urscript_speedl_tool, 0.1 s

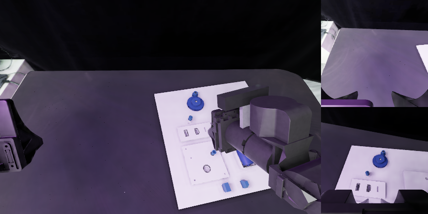R 157 402 180, -22 63 75, 96 -1 29, 25. L -258 277 97, -8 68 73, 100 2 9, 73. Camera 491, 1 84 55, 100 -1 0

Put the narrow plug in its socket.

speedl(in_tool([-0.104, 0.019, -0.105, 0.07, 0.01, -0.05]), a=5) # right
rq_move(167) # right
speedl(in_tool([0.000, 0.000, 0.000, 0.00, 0.00, 0.00]), a=5) # left
rq_move(0) # left
